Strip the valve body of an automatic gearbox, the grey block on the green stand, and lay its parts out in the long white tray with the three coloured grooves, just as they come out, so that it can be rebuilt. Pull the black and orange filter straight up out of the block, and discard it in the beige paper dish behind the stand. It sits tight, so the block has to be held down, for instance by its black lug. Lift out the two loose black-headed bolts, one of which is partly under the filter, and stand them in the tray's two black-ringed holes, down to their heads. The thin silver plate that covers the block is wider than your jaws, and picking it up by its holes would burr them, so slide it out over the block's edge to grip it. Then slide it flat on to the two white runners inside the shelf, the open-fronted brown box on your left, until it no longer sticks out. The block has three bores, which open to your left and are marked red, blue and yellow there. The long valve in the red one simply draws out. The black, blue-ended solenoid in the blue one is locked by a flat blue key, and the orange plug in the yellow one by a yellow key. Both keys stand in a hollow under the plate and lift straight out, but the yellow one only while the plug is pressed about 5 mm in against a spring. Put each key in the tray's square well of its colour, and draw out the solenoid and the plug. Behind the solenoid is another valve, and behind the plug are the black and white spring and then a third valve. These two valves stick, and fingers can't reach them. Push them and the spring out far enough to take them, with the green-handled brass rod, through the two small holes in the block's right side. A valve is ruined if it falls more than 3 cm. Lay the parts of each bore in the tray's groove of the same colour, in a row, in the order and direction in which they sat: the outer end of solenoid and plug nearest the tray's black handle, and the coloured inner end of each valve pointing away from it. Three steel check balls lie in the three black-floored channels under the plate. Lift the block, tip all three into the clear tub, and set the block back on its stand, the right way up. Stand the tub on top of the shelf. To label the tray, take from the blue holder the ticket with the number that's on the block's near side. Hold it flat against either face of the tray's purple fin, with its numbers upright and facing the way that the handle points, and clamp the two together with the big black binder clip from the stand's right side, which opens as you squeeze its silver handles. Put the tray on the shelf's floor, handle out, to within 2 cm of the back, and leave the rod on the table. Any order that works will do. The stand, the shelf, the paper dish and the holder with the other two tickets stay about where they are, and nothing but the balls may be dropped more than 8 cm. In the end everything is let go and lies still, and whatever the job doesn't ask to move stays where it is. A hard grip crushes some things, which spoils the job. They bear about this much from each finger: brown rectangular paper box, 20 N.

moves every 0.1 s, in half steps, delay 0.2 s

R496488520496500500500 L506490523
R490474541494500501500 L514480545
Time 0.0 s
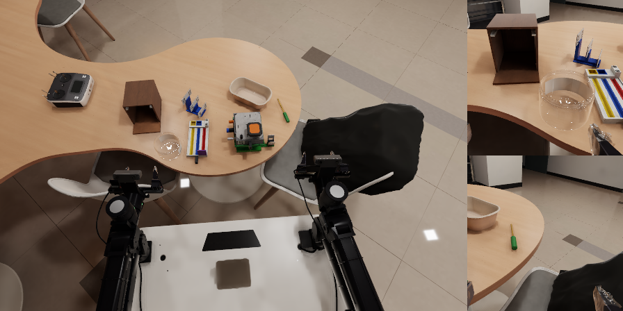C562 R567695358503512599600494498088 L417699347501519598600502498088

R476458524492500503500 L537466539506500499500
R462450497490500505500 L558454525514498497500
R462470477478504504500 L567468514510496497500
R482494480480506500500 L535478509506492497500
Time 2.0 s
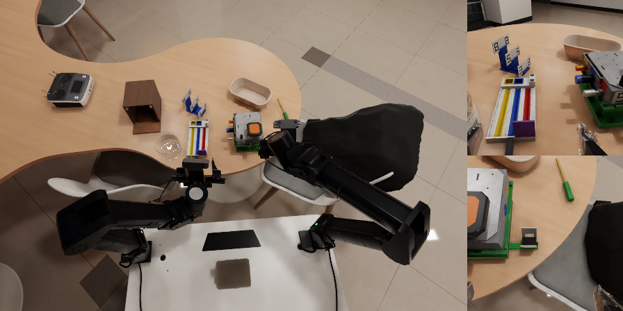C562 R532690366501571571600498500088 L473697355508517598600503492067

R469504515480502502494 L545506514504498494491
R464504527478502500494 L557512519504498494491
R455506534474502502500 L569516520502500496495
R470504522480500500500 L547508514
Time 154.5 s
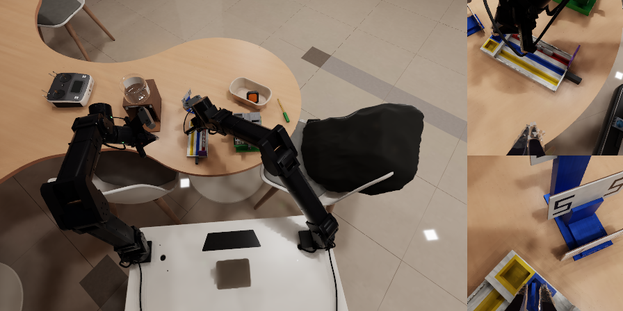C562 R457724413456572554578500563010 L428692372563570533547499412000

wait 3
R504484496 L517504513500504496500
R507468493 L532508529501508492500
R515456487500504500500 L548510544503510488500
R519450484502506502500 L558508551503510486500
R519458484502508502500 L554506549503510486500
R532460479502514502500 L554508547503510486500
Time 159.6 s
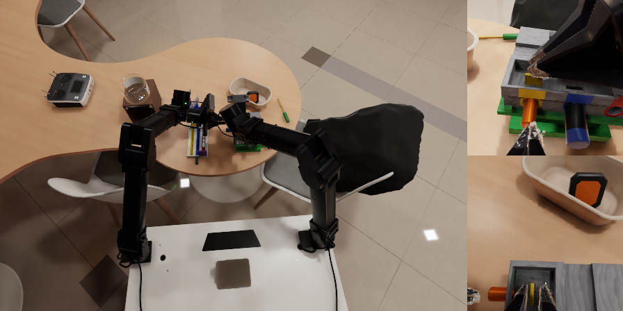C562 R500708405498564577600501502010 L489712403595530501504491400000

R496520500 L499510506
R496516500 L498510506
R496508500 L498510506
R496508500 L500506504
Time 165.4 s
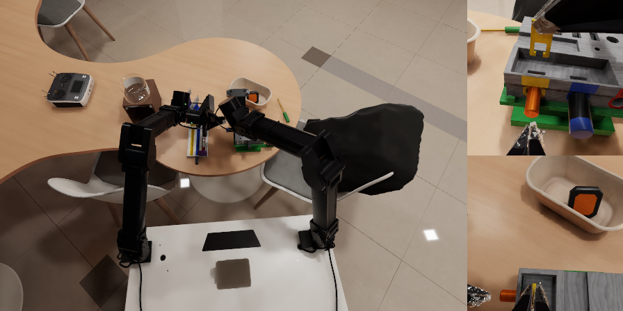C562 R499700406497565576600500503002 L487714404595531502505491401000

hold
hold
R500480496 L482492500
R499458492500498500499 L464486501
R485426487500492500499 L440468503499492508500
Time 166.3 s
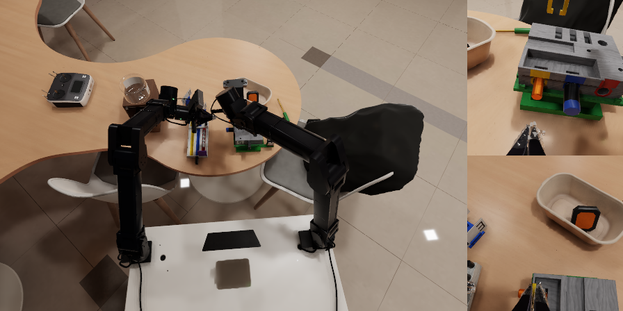C562 R495683403492563577600502510002 L473704404593536508512491401000

R442504495496470498499 L438472495496486520500
R438512499496468498499 L433472488496484520500
R438514501498470498499 L433474486496484520500
R436522503500470500499 L434484474496486520500
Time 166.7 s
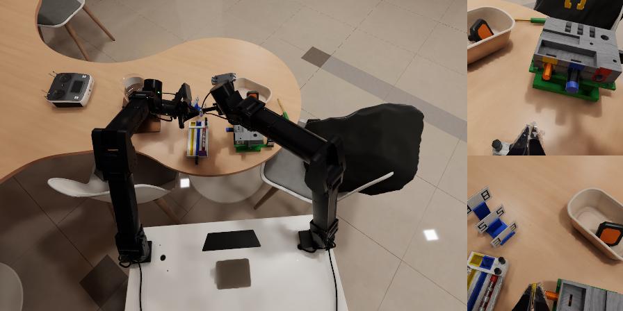C562 R485681403479564574596501527002 L462697403588545516521492403000

R433530504500470500499 L437492463494486520500
R435534507500470500499 L439494459494486520500
R439546507500470500499 L442498453496486518500
R441556509500472502499 L444506447496486518500
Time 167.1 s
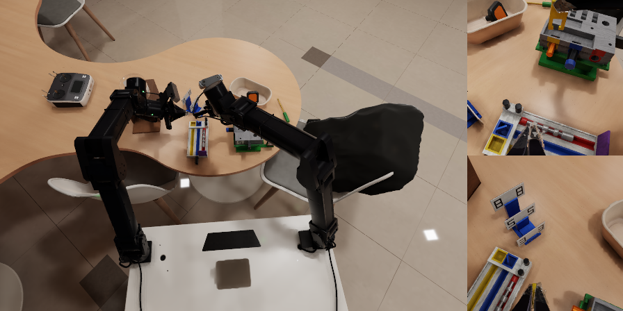C562 R474685403468565569590500543002 L450692397581554522531493405000

R443562509500474502499 L448508447496488518500
R451570508500476500499 L450508446497488516500
R455570508500478500499 L451510444497488516500
R461566509500482502499 L454510448497490516500
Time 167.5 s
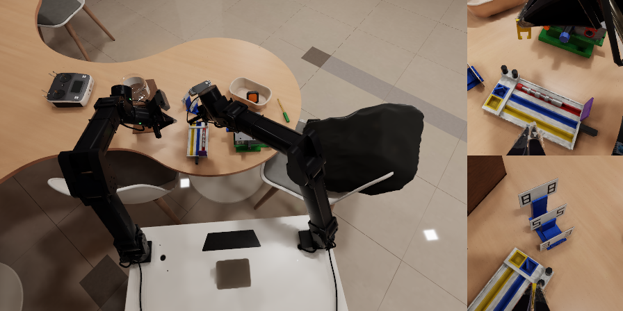C562 R465695405458564564583500556002 L441691386574561528538495408000

R475544506500488502499 L468510469497494512500
R479536506500490502499 L474510474497494510500
R479534506500490502499 L476512474497494508500
R482538504500490502499 L474510474497494508500
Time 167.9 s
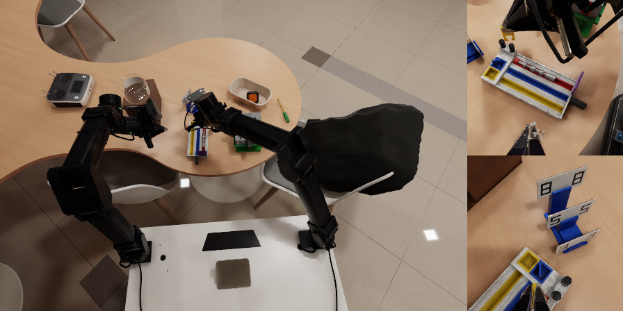C562 R461704406453564561579500561002 L435691379569566531543497410000

R484530505500490502499 L478510480495494508500
R486524505500492502499 L481510482495496508500
R490520503498494502499 L489508489498498506500
R490516501 L489510489498498506500
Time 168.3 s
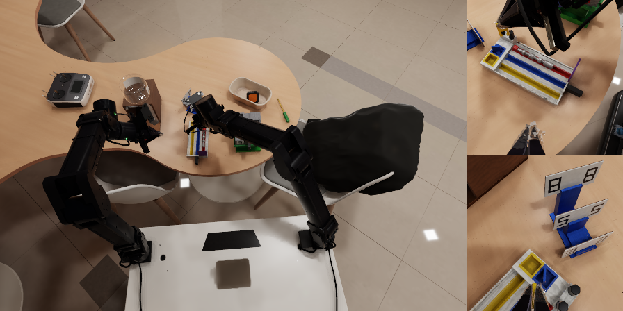C562 R458710407451565559577500564002 L431691374566568533546498411000

R488514503500494502499 L487510489496496506500
R488518503500494502499 L485510489496496506500
R488522503500492502499 L487510487496496506500
R490518501500494502499 L489510489498498506500
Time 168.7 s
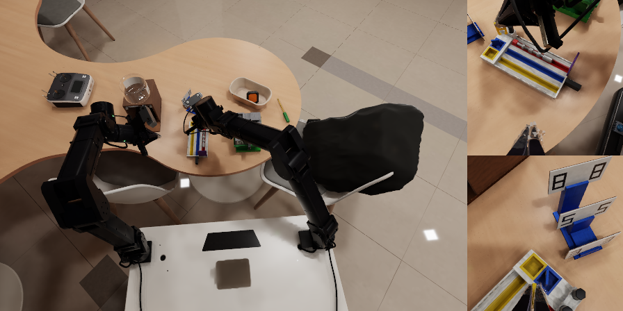C562 R457712407450565557575500566002 L429691372564569533547499412000

R492510501 L490508495
R494506501 L494508499
R494506499 L494508499
R496508500 L496508500
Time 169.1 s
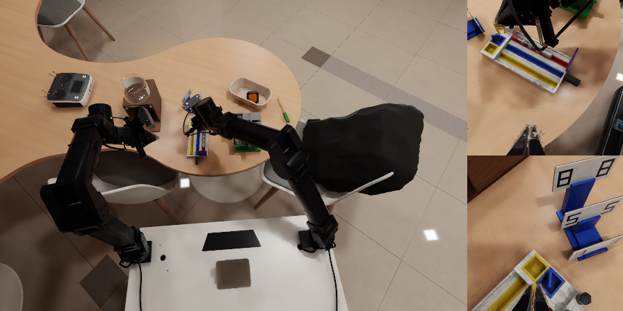C562 R457713407449564557575500566002 L429691371564569534547500412000

R496508500 L496508500
R498506500 L496506500
R500504500 L498506500
L498504500
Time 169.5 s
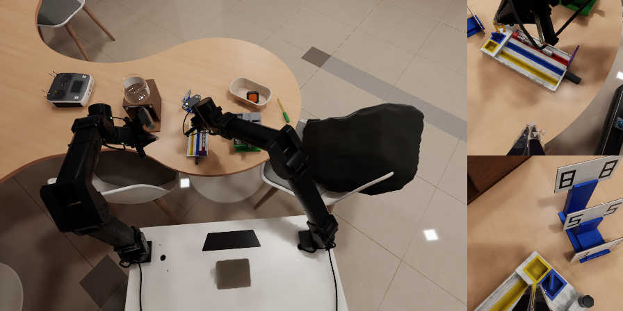C562 R456714407448564556574500567002 L428692371563570534547500412000

hold
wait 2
R489510511
R480520520
R478526524
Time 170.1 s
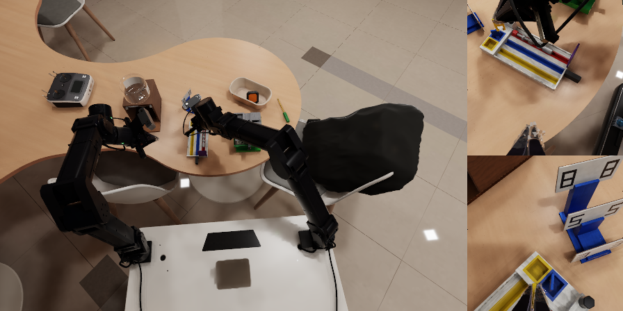C562 R455714408448564556574501567002 L428692371562571533548499412000

R482522519
R487516515
R493508509
R496508506
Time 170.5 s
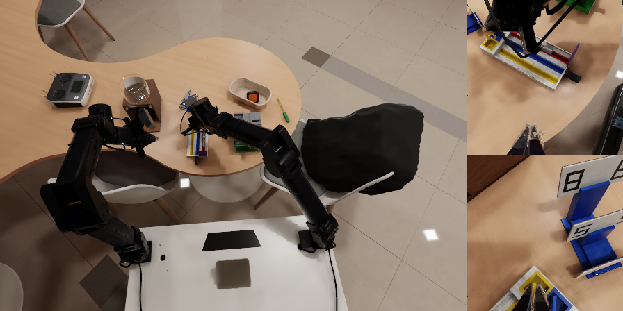C562 R451720412448564556574501567002 L428692371562571533548499412000

R498508502
R498510502
R498504502
hold
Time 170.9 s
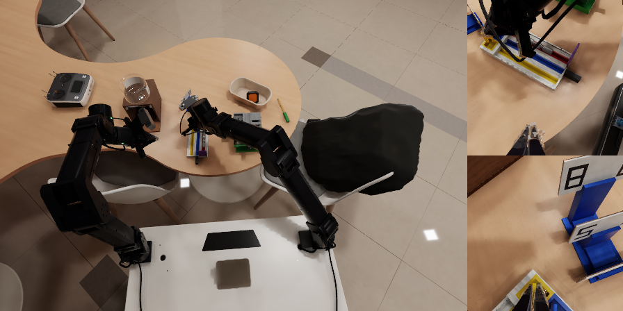C562 R451721412448565556574501567002 L428692371562571533548499412000

R500500500
R500502500
R500506500
R500506500
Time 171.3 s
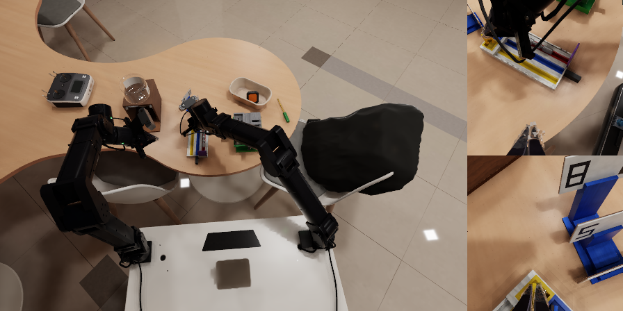C562 R451722412448564556574501567002 L428692371562571533548499412000

R500508500
R500510500
R500506500
hold
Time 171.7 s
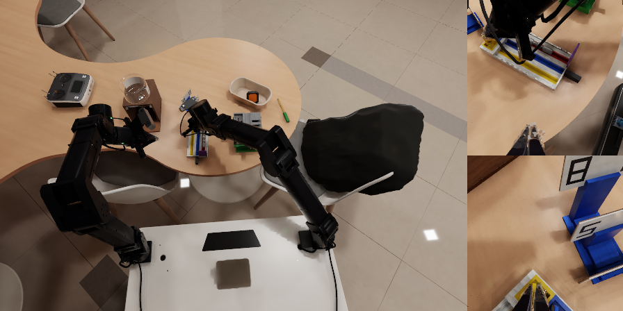C562 R451723412448564556574501567002 L428692371562571533548499412000

R500502500500500500514
R500500500500500500508
hold
hold
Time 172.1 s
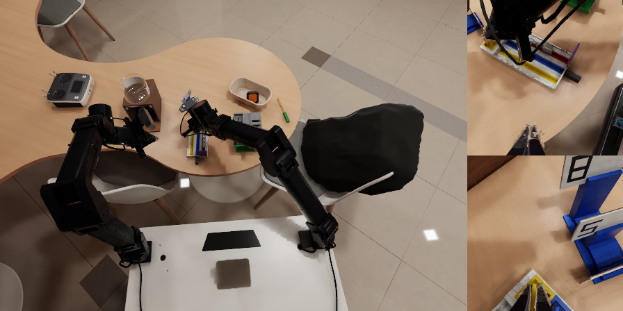C562 R451723413448564556574501567010 L428692371562571533548499412000

hold
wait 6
R504484496 L504476496
R509466493 L506454495
R529446486500492500500 L526426496500504504500
